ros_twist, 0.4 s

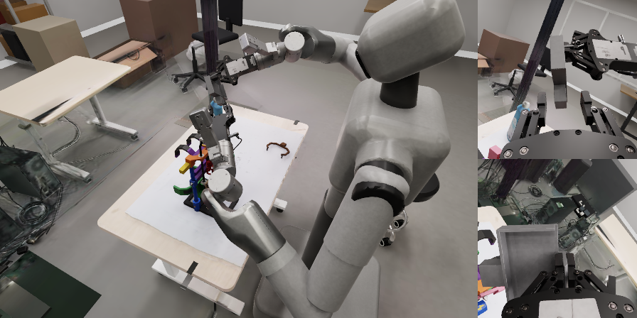R 498 -38 474, 78 56 -28, 59 -52 62, 4. L 438 53 428, 53 -80 27, -82 -41 41, 37. Camera 95 614 844, 32 -65 -69, -90 -44 0

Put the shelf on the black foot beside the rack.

right_twist: {linear: {x: -0.002, y: 0.027, z: 0.034}, angular: {x: -0.01, y: -0.09, z: 0.09}}
right_gripper: {position: 0.000}
left_twist: {linear: {x: 0.000, y: 0.000, z: 0.000}, angular: {x: 0.00, y: 0.00, z: 0.00}}
left_gripper: {position: 0.038}
